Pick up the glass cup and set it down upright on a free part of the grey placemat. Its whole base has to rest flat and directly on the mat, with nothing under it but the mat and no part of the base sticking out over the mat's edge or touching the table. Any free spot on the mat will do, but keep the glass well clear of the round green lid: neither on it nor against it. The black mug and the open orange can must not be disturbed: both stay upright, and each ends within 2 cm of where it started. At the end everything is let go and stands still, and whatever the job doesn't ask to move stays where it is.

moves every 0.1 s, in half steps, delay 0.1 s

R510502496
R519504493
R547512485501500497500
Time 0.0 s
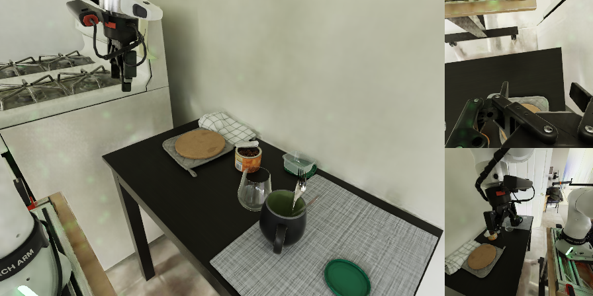C534 R433560410480598498446491583087e395458309

R577518476501500494500
R612530464501498490500
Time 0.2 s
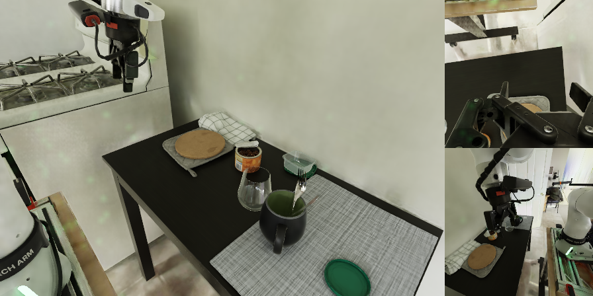C534 R437561409481598498446491584087e396458310

R635538456501498490500
R649544452502498487500
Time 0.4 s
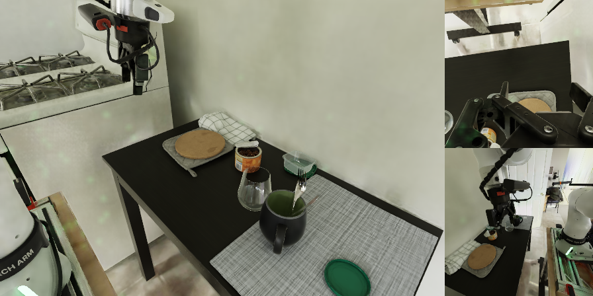C534 R446563406483599498446492584087e397457311

R654546452502496487500
R654548452502496487500
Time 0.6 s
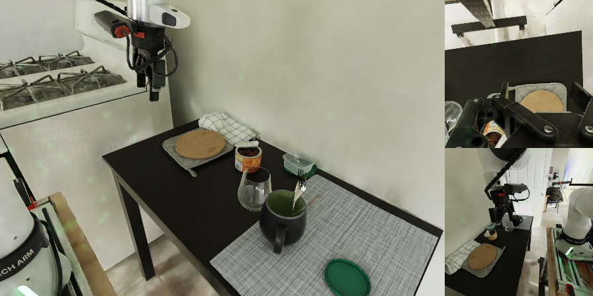C534 R457566403486599499446493584087e400457313

R651548451502496487500
R652550453500496486500
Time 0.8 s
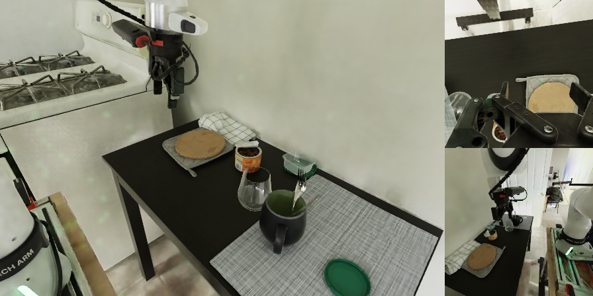C534 R468570399489599500446494584087e403457315

R653550454500496486500
R654550456500496488500
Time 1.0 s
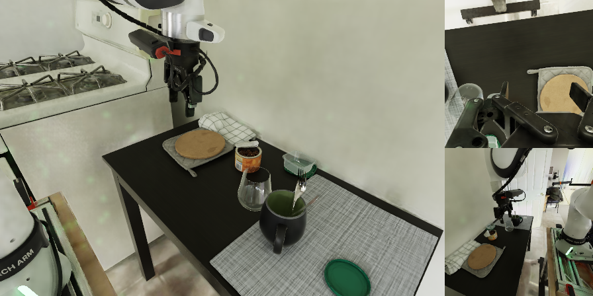C534 R479573395492600500446496584087e407457318

R656550459500496488500
R649552464501496490500
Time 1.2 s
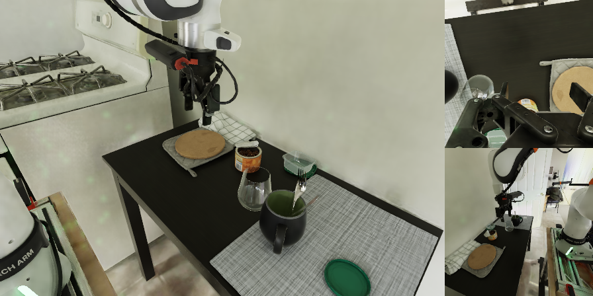C534 R489577391495600500446497584087e412457320

R640552467499496491500
R618548474499496494500
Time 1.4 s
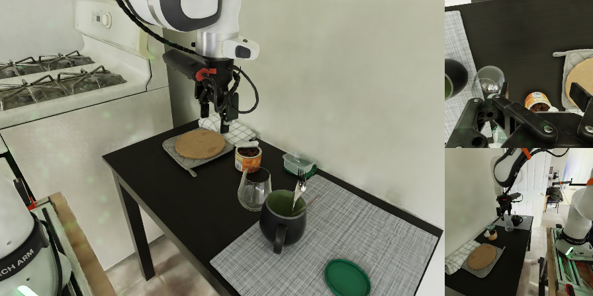C534 R499581388497600501446498584087e417458323

R602542479499496494500
R577530487500496496500
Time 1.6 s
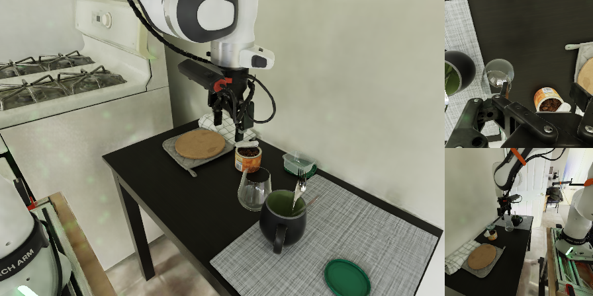C534 R506584386498600501446498584087e422459326

R559520492500496496500
R538508497
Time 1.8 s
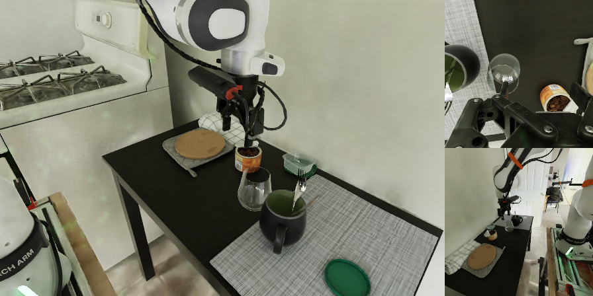C534 R510587385498600501446498584087e426460328

R528502499
R521498499
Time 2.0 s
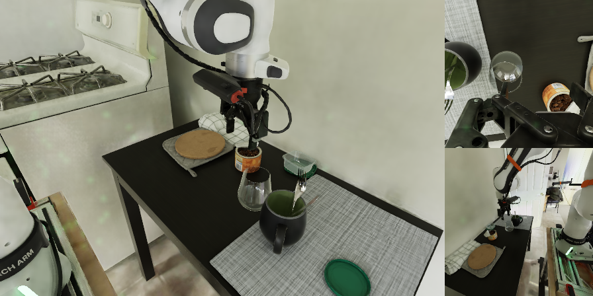C534 R511588385498600501446498584087e427460328

R518496498
R515496498
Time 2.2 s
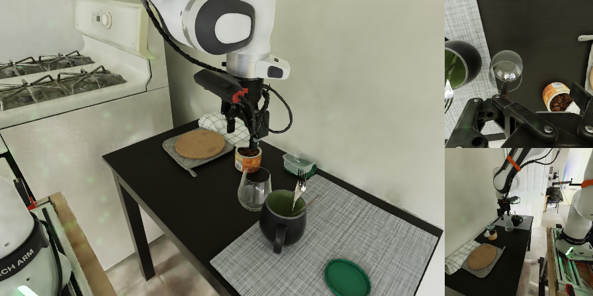C534 R511588385499600501446498584087e427460328

R515496498
R514498496
